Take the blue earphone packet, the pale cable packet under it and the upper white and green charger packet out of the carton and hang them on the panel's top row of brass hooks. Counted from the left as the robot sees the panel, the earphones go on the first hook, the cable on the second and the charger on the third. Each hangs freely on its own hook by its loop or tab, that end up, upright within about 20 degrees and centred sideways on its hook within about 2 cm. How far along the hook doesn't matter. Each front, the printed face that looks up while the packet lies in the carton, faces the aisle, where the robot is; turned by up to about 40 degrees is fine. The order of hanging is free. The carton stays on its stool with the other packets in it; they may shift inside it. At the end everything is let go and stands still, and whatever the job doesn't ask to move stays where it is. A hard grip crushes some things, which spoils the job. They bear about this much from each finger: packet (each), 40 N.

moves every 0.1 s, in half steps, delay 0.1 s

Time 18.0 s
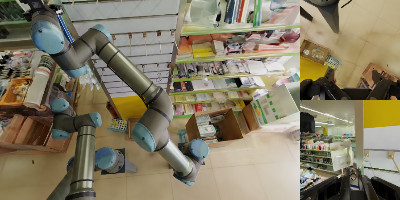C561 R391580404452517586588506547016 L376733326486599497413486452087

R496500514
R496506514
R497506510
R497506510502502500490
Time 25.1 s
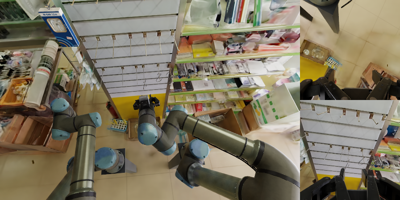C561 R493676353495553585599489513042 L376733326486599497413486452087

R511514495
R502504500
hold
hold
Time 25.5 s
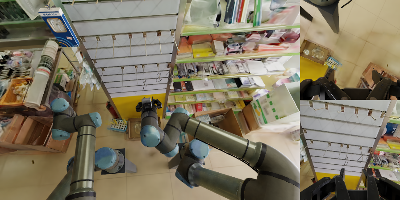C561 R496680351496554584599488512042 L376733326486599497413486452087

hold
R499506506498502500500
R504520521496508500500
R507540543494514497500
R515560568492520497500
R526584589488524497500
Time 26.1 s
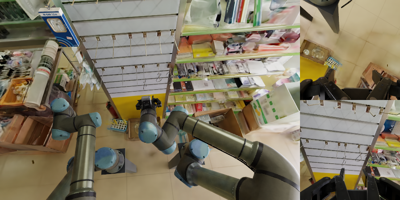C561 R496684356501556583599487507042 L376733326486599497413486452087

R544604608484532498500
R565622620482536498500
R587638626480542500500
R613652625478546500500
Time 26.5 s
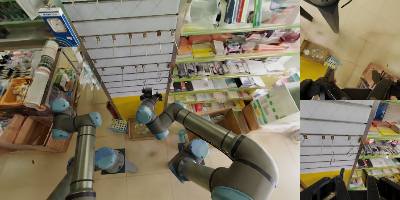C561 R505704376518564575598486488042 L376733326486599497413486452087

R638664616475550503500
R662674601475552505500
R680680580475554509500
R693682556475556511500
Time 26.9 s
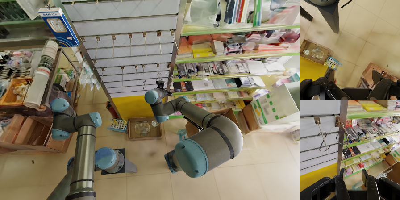C561 R532734397538574555590484460042 L376733326486599497413486452087

R700680526476558513500
R700676496478558516500
R693670469480556516500
R677660445480554518500
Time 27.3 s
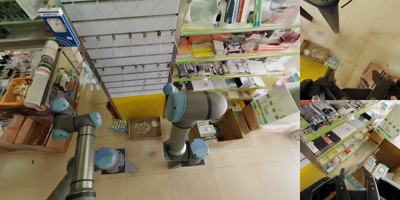C561 R568767401546584527571483432042 L376733326486599497413486452087

R657648427484552518500
R634632416486550521500
R610618412490548519500
R588600415490542517500
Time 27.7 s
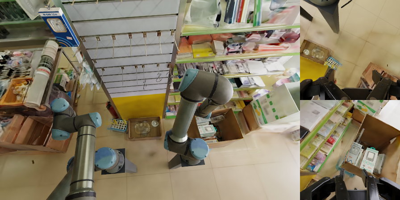C561 R594791390542591506550482415041 L376733326486599497413486452087

R567584421494536513500
R548566433495528511500
R532548449497522510500
R517528470497514506500
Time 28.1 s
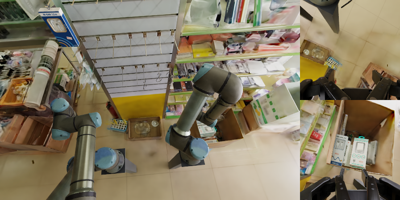C561 R609808375532594492529482406041 L376733326486599497413486452087

R508512487500506504500
R500504496
hold
hold
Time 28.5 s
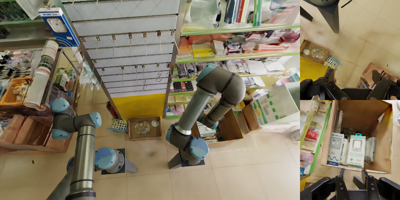C561 R610811372529595490525482405041 L376733326486599497413486452087

hold
R509510509502500500500
R534540536509502505500
R575580571523506511500
R612618593532506516500
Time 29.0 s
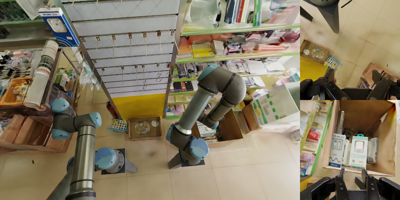C561 R612813374529595492525484405041 L376733326486599497413486452087

R639642592541506515500
R653654575543504511500
R649650551544504505500
R630634527538502500500
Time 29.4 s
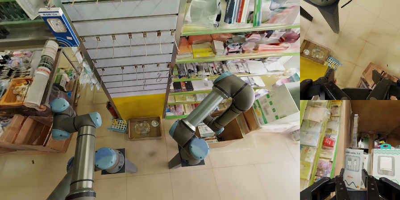C561 R639841392520596518521513403041 L376733326486599497413486452087

R600606509531500495500
R561568499521500496500
R527530497510500497500
R506508499
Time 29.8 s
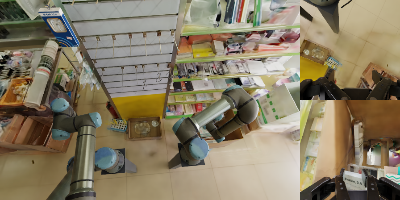C561 R656858394521591534521530407041 L376733326486599497413486452087

hold
hold
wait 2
R502508504
R503514506
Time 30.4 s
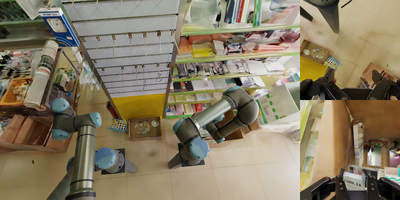C561 R657859394522591535521531407041 L376733326486599497413486452087

R503518508
R503520506
R503520508
R503520508
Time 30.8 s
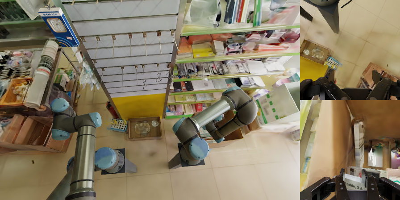C561 R657862395522591535521531407041 L376733326486599497413486452087

R503518508
R503520506
R503520506
R502512498494504499500
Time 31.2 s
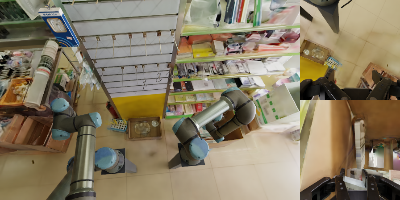C561 R658865397522591535521531407041 L376733326486599497413486452087

R501504490490508499500
R502498482486512498500
R504494480486514498500
R502492478484514496500
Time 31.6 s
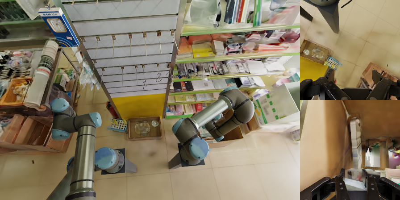C561 R658866395524592530518526405042 L376733326486599497413486452087

R502492478486514496500
R502494486490510497500
R501496488492508499500
R501494488490508499500
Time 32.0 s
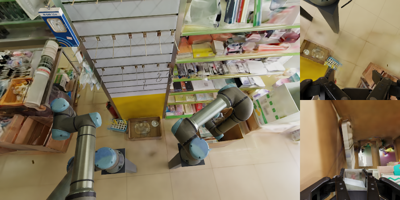C561 R659865391528594519509517402042 L376733326486599497413486452087

R502494486490508499500
R501496492494506499460
R500498498498502500460
R500498500500500500460
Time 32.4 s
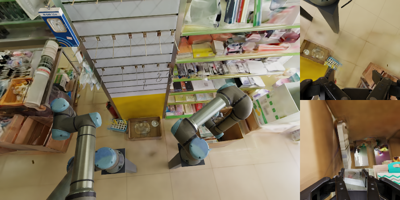C561 R659865390529595513505513401037 L376733326486599497413486452087

R500496502500500500467
R500498500500500500467
R500498502500500500467
hold
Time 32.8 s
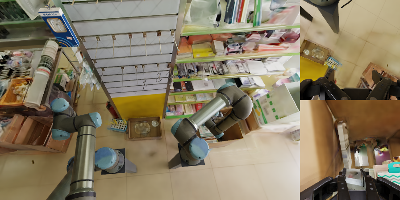C561 R659865390529595513505513401033 L376733326486599497413486452087

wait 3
R504492498
R508486497
R511482493
R511482493500498500490
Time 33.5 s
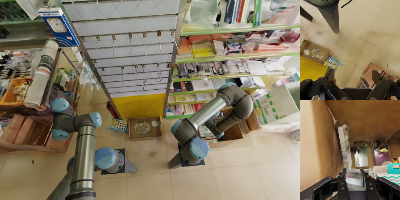C561 R660863390529595514505512401033 L376733326486599497413486452087

R509482493
R511480495
R506488497
R504494498
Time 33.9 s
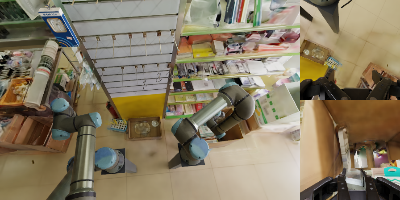C561 R662860389529595514506512401033 L376733326486599497413486452087

hold
hold
R509466493500496500490
R517432488500494500490
R519394488500494500490
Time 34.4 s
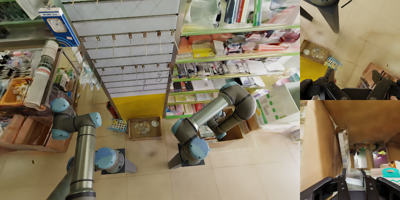C561 R662858388529595514507512401033 L376733326486599497413486452087

R513384493
R506372497
R504372498500498500490
R494372499
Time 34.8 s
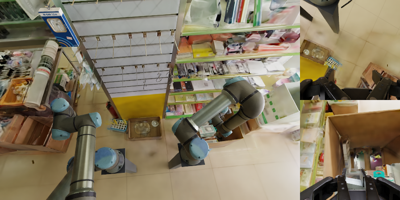C561 R665834387529595515510512401033 L376733326486599497413486452087

R486376500502496500490
R466384502
R451390507502496500490
R431398508502496502490
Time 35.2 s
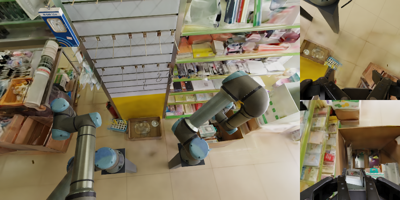C561 R663814387528595516511513402033 L376733326486599497413486452087

R420400509
R412404510502496502490
R410404512
R412406510502496500490
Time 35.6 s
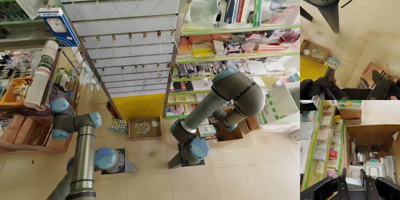C561 R649795388527595517513514402033 L376733326486599497413486452087

R410406510504496500490
R412406510
R410404510502496502490
R410404510502496500490
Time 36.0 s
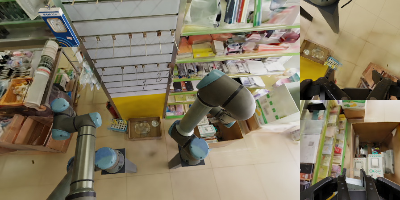C561 R630776391526595520516516403033 L376733326486599497413486452087

R411404508504496500490
R411406508504494500490
R411406506504494500490
R411408506504492498490
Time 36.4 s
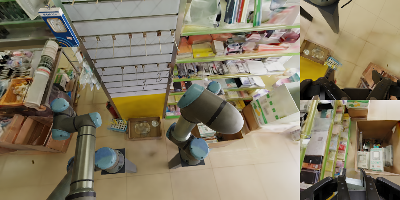C561 R613758392525594522519518404033 L376733326486599497413486452087

R411406508506492497490
R411406506506490497490
R409404504508488497490
R409406502509488495490
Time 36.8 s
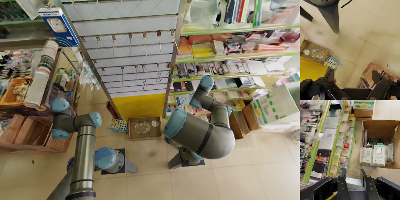C561 R597741393524593527525521406033 L376733326486599497413486452087

R409406502509486493490
R409408502511486493490
R409408500511484493490
R407408500511484493490
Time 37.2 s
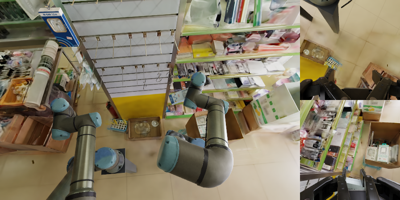C561 R582726393525591534533525409033 L376733326486599497413486452087

R408408498511482491490
R406408496513480491490
R406408496515480490490
R406408496515478490490
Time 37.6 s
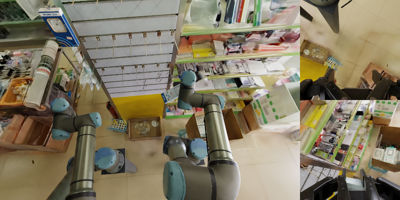C561 R562707393525586545546530417033 L376733326486599497413486452087

R406410494515478490490
R404410491515478490490
R404410493515478490490
R404408493515478488490
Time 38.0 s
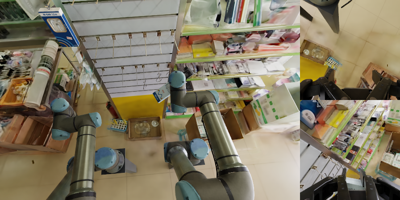C561 R545690391524579557560534427033 L376733326486599497413486452087

R406410494515478488490
R404410495515478490490
R404412497515478490490
R401412499513478489490
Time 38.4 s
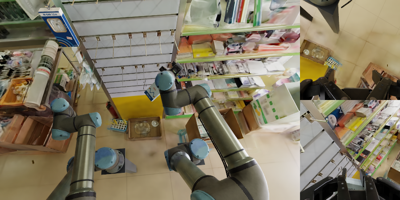C561 R527673390520571567572536441033 L376733326486599497413486452087

R401414499515478488490
R403414501515478490490
R401414501515478490490
R401414505513478489490
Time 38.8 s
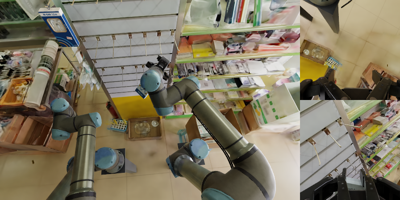C561 R509657390515563576582536455033 L376733326486599497413486452087

R399414505515478488490
R400416509515478490490
R398416509515478490490
R398418513513478489490
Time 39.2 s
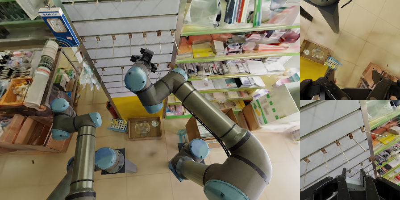C561 R493643391508555583589533469033 L376733326486599497413486452087

R398418513515480490490
R398418515515480490490
R396420515515478490490
R396420517513478487490
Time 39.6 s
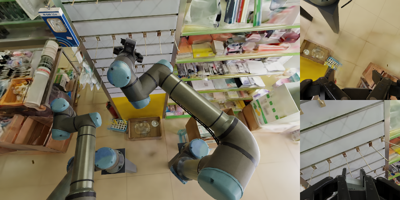C561 R472626393499546589595529486033 L376733326486599497413486452087

R395422518513478489490
R395422520515480490490
R395422520515478490490
R395422520515478490490
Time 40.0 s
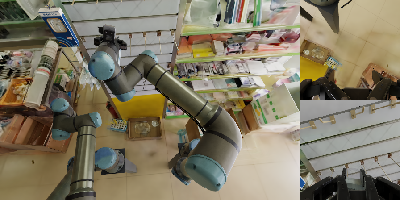C561 R453611397489538592597523502033 L376733326486599497413486452087

R395422520513478489490
R393424518513480489490
R393424518513480489490
R393424518515478490490
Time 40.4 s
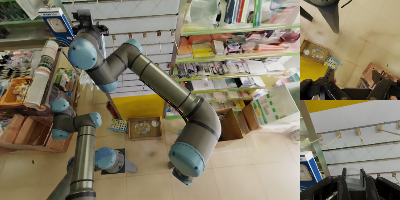C561 R434596400479531593597515517033 L376733326486599497413486452087

R393424520515478490490
R432454513509486493490
R469486507502496496490
R498506502
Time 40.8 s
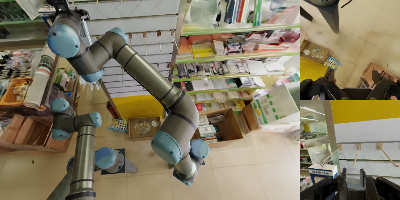C561 R418584403470525592595508529033 L376733326486599497413486452087

hold
hold
hold
R497498508
R496492514
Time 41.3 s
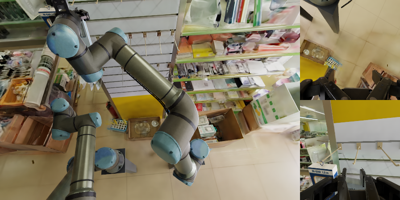C561 R418585403471525592596508528033 L376733326486599497413486452087

R496488518
R496488518
R496490520
R496492518
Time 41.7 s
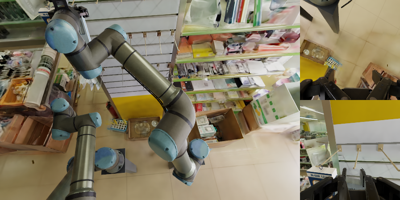C561 R417583406471525592596508528033 L376733326486599497413486452087

R496498516
R498502514
R498506516
R498506516
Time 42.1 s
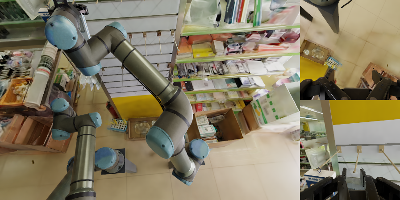C561 R417582409471525592596508528033 L376733326486599497413486452087

R499504510
R499504508504500500490
R499504508
R501504508
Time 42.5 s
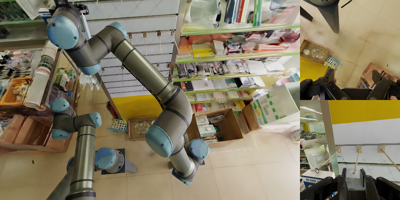C561 R416583410470524592596508528033 L376733326486599497413486452087

R503502508504500500490
R501504508
R501504506504500498490
R502500504504500500490
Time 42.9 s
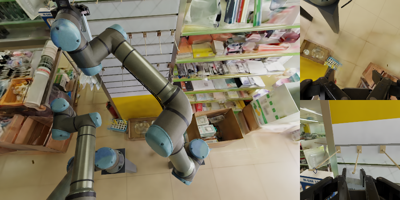C561 R416584412470522593596507529033 L376733326486599497413486452087

R501502506506500501490
R501500508506500501490
R501500506
R502498504506500499490
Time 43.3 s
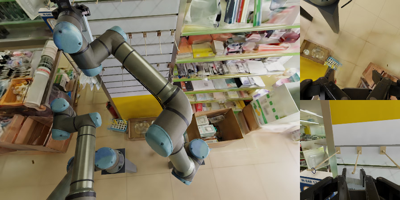C561 R416585413470519594595506529033 L376733326486599497413486452087

R499502506506500499490
R501502508506500499490
R501502508506500501490
R499502508
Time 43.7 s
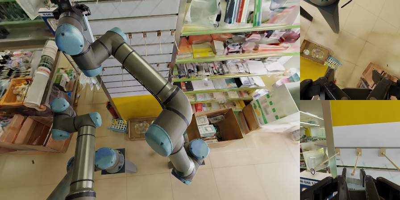C561 R416584414470516594595505529033 L376733326486599497413486452087

R500502504504500500490
R499502506504500498490
R501500506506500499490
R501498506506500501490
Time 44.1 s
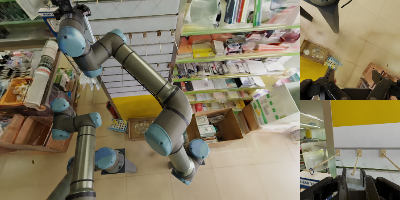C561 R416585415470513595595504530033 L376733326486599497413486452087

R499502508506500501490
R499502508
R499502506504500498490
R500504504
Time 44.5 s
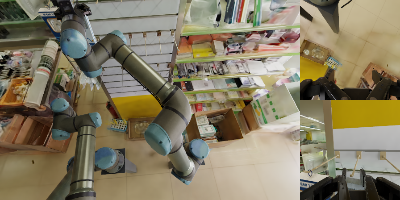C561 R416584416470510595595503530033 L376733326486599497413486452087

hold
hold
hold
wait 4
R500500500500500500520
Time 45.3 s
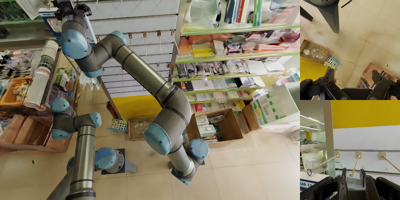C561 R416585416470509595595503530033 L376733326486599497413486452087

R500500500500500500520
R500500500500500500520
R500500500500500500516
R507486477
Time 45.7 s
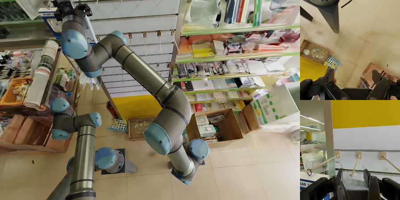C561 R416585416470509595595503530052 L376733326486599497413486452087

R513472455
R519460436
R521456436
R521458436
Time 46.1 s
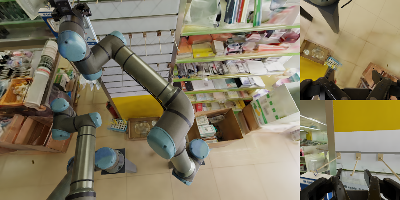C561 R418580409470509595595503530053 L376733326486599497413486452087

R521458436
R515472459
R506486481
R502496498
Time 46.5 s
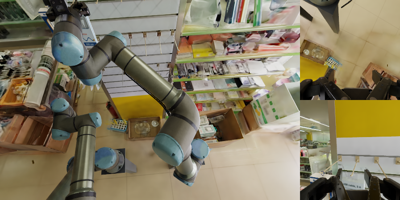C561 R421575400470509595595503530053 L376733326486599497413486452087

R502496498
R502496498
R502496498
R502496498
R500496498
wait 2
R502506500
